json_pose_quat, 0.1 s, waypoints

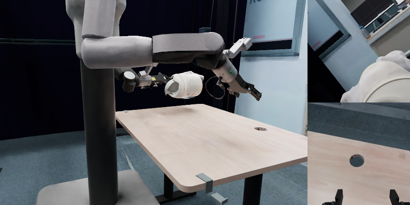R 458 -328 161, 78 20 -59, 24 -97 -1, 70. L 419 196 181, 99 15 -1, 12 -79 -60, 9. Camera -142 -906 290, 38 91 -20, 92 -38 0
{"right": {"position": [0.458, -0.328, 0.161], "rotation": [0.059, -0.885, -0.104, -0.450], "gripper": 0.070}, "left": {"position": [0.419, 0.196, 0.181], "rotation": [0.275, -0.687, 0.174, -0.649], "gripper": 0.009}}

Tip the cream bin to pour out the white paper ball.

{"left": {"position": [0.419, 0.191, 0.183], "rotation": [0.299, -0.657, 0.192, -0.665], "gripper": 0.000}}
